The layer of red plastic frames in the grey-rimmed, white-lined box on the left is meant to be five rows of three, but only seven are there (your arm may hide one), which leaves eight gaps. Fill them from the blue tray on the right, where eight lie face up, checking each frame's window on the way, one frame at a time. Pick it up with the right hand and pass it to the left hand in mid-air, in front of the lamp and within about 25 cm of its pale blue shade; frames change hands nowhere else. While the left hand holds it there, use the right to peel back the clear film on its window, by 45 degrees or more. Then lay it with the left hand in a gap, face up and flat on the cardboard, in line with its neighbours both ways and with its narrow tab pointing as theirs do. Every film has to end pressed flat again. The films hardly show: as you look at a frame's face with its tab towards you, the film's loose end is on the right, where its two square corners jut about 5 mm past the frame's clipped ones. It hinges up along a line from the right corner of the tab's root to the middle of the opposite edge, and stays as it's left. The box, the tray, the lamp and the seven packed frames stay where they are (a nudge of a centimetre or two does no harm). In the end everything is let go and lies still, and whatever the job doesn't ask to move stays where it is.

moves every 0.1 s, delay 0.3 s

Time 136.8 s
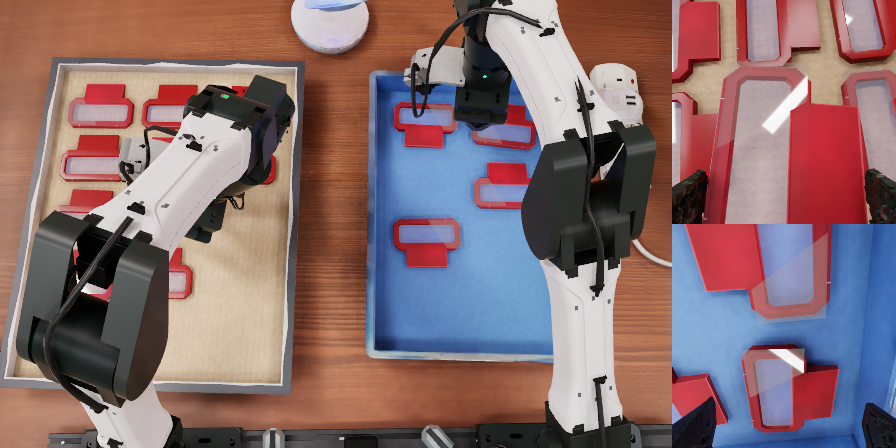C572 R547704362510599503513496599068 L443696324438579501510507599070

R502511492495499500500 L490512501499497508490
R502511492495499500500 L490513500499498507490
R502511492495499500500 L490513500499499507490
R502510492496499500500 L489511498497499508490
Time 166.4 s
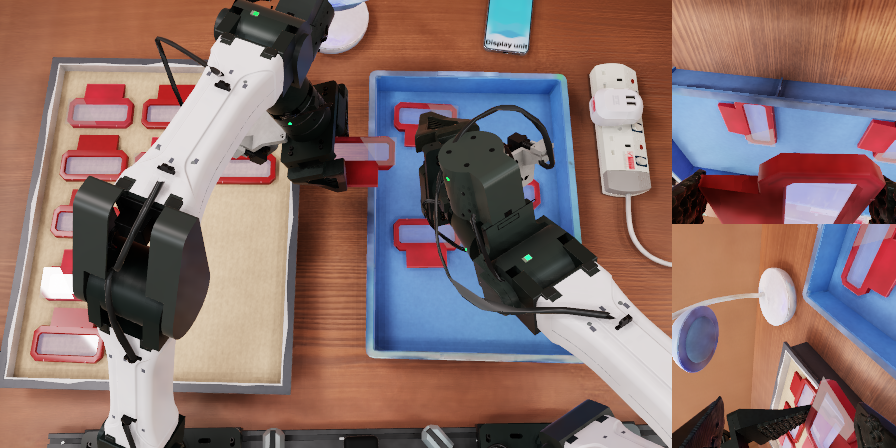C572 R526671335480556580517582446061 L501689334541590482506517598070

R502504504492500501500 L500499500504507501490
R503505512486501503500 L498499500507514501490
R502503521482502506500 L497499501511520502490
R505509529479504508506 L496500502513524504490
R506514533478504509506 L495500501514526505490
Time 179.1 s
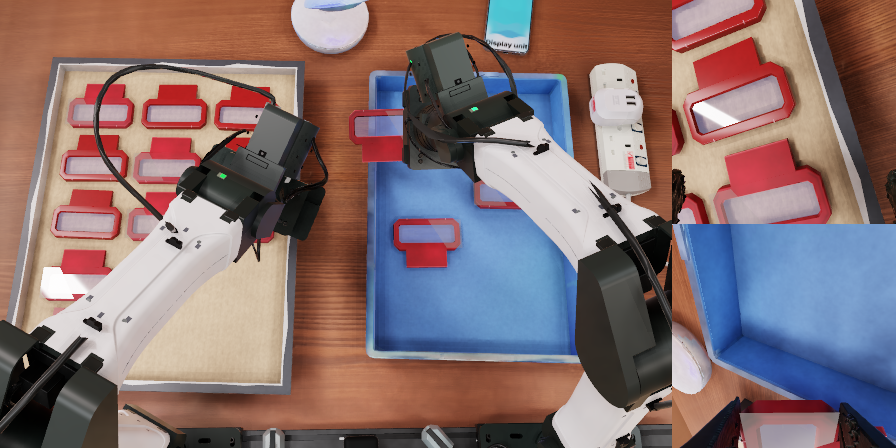C572 R525697351485588545503546411045 L476694329494589545593522470091

R495469490515502499490 L502487500508478480500
R496470491515502499490 L502487501508478479500
R497471491515502499490 L502487501508479478500
R498471492514502500490 L501487500507479478500
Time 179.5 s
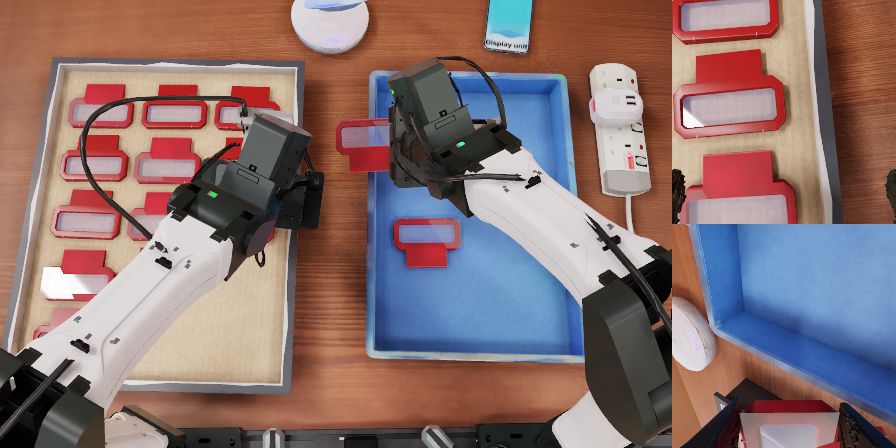C572 R521694346485584553504554416045 L478692330500586552599505491091

R498472492514503500490 L501488500507480478500
R499472493515503500490 L500488501507480477500
R499472493515503500490 L500488500506480477500
R501473494515503500490 L500488500505481477500
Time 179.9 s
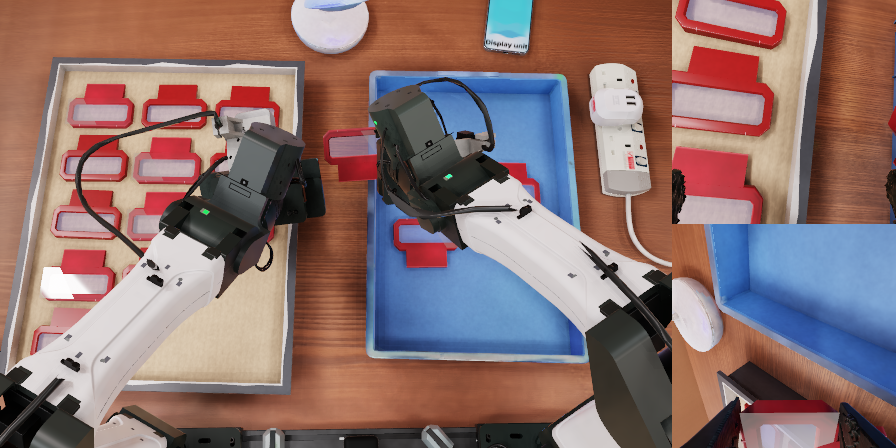C572 R517692343485579560506561421045 L479691331506581558598485511091

R502473496515503500490 L500488501505481476500
R503474496514503500490 L502489501504481476500
R503474496514502499490 L504490500504482476500
R504474497514502500490 L508490500504482475500
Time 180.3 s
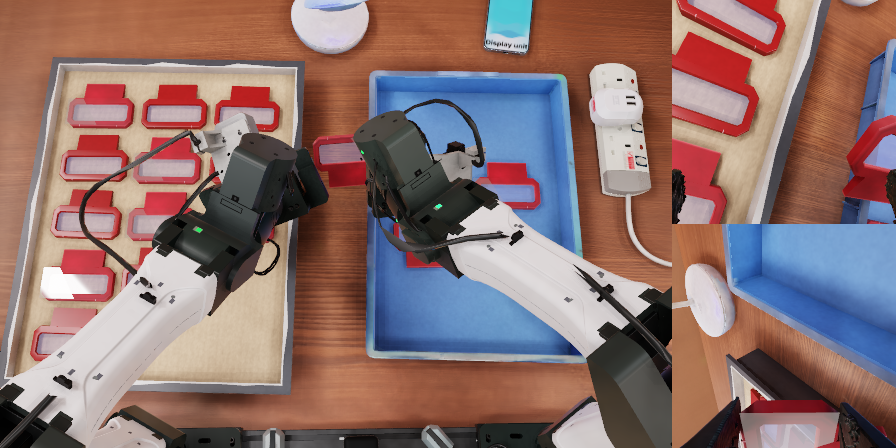C572 R514691340486573567507569428045 L481689332512576564589463527091

R504474497515502499490 L510490500503483475500
R505475498514502499490 L515490499503484474500
R506475498514502498490 L517490499502484474500
R507475499514502499490 L518492498501485474500
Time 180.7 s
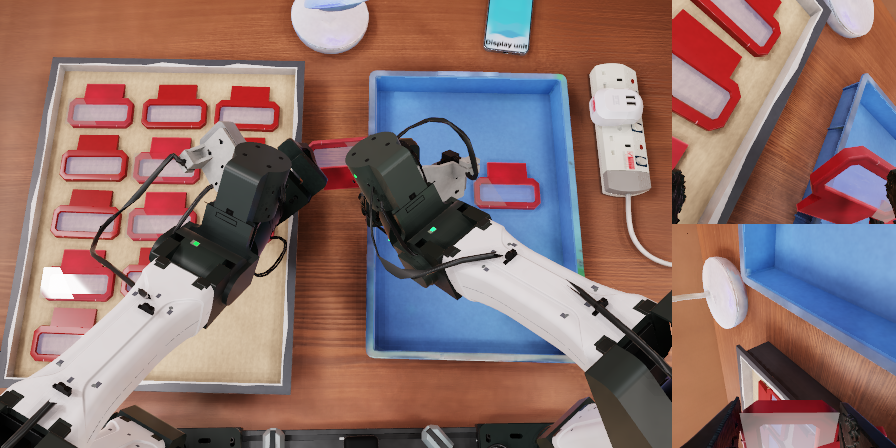C572 R512690339486565574507576435045 L483688333518569570569441541091

R507475500513502499490 L517493499501484474500
R508477500510502499490 L515497499500484475500
R507477500508502499490 L512501500498484476500
R507477500508501500490 L508502500498485476500
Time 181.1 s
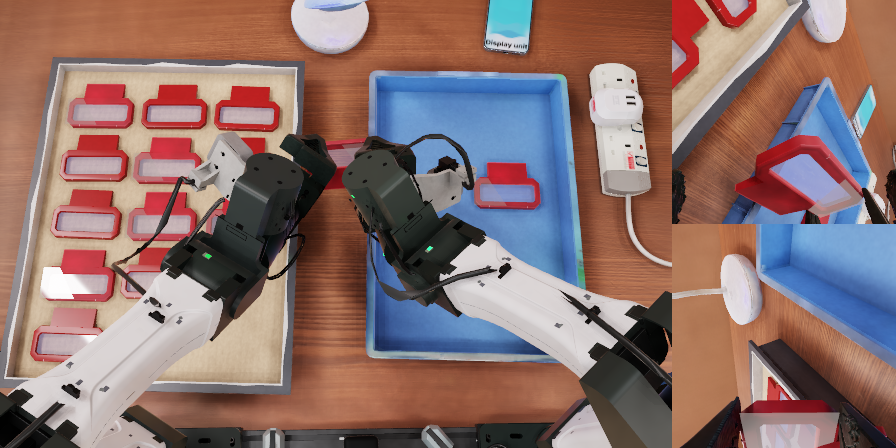C572 R511689338487560579508580441045 L489685333526562574548425546091

R506477500507501500490 L506502501498485476500
R506477500507501500490 L504504503497487478500
R504479501506501501490 L503506506497488481500
R503488500503501500490 L500506504498491487500
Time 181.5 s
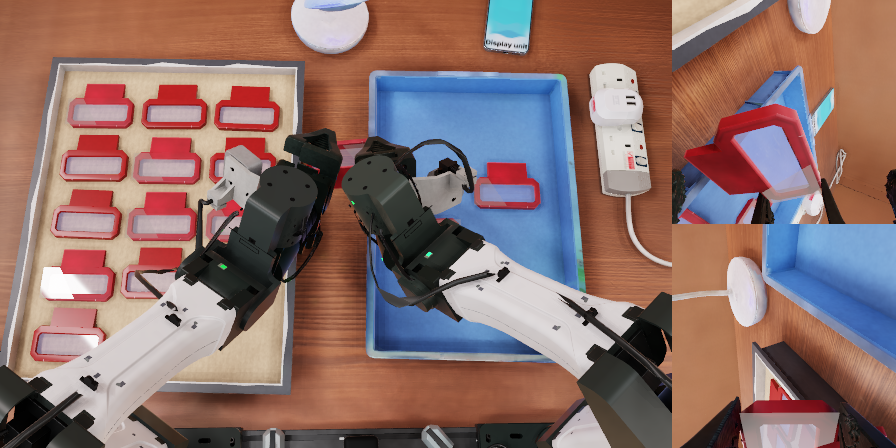C572 R512689338488558581509582443045 L495684334532554578520416550091

R501496500 L499506504498494493500
L499505504499496497500
L500504507500497499500
L500501508
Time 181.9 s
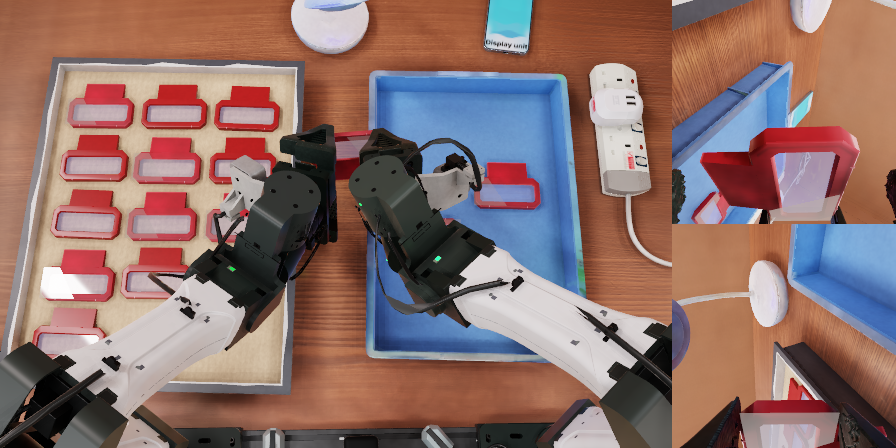C572 R513683338488553584508585447045 L497685336535549580500415553091

L500497508
L500493508502498499500
L501491509503498498500
L502490508503498498500
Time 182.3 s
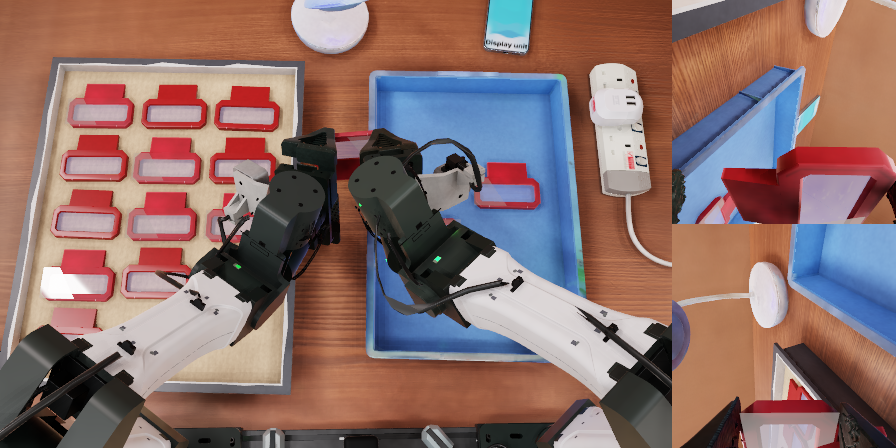C572 R513683338489553584508585447045 L497689336534551579498417555091

L501489508503499498500
L501489507503499499500
L501489507503499499500
L501488507503499499500
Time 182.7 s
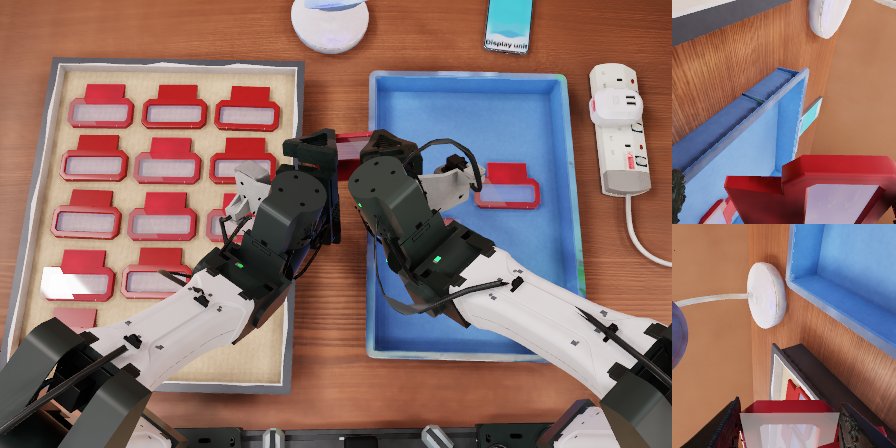C572 R513684338489554584508584447045 L497690337534552579498417555091

L501489507503499499500
L500493505
L498496503
L498498502
L499498501
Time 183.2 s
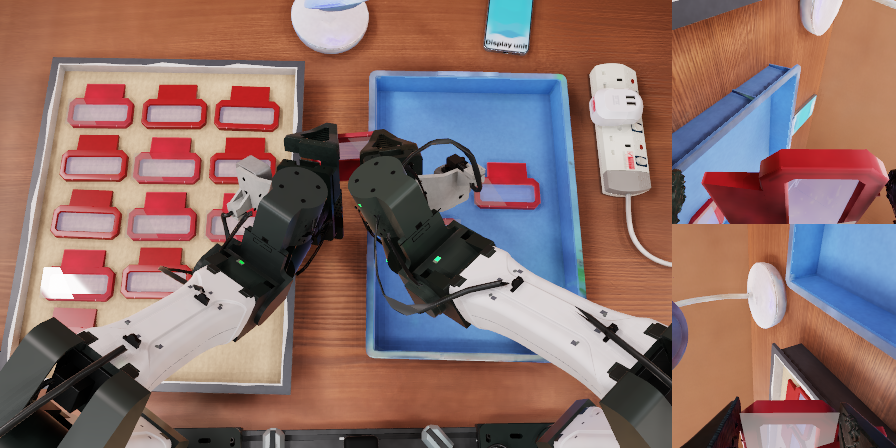C572 R513684338489554584508584447045 L498688338534550580497416554091

hold
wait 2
L499499500500499500464
L500499500500500500464
L500499500501500500484
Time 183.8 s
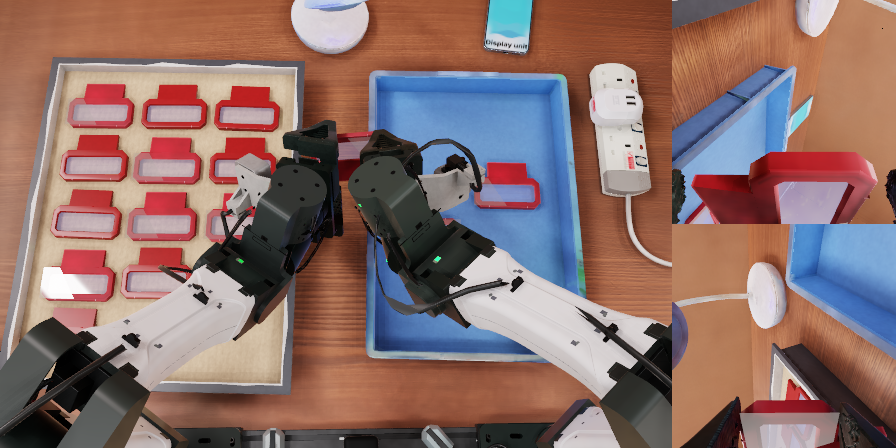C572 R513684338489554584508584447045 L498687338534549580497415553091

L500498500501500500486
L500499500500500500486
L500499500501500500486
R502500500500499500520
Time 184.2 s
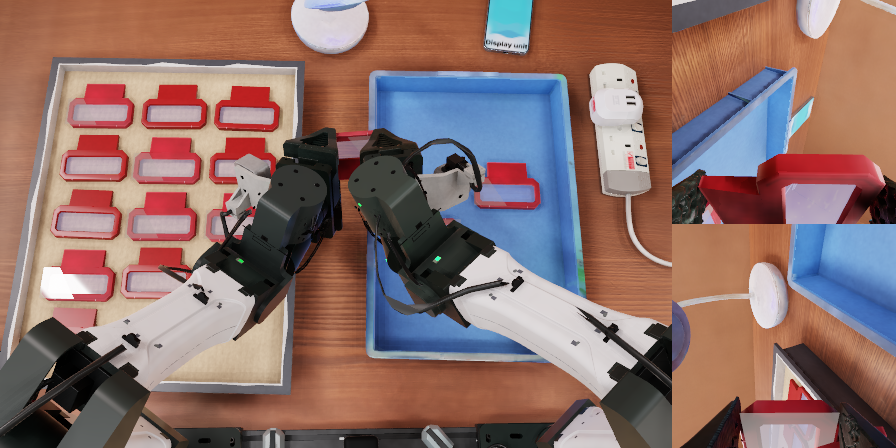C572 R513683338489553584508585447045 L498687338533550580497416554070

R504499499500499500520
R512498496500499500513
R521496494 L500502498498500501490
R526499493500497499500 L500503498492501500490
R529505493499496498500 L500502499486502499490
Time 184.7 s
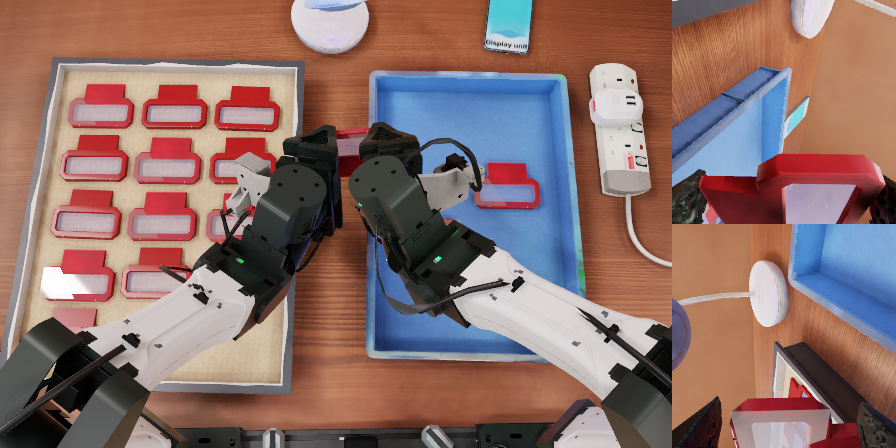C572 R513683338488553584507585448063 L498686339533548581496415552070

R520509494499491497500 L502494502482502495490
R511508495500487497500 L504489503480503492490
R505507496501485497500 L506488502479503490490
R503508495501484498500 L507490502478503489490
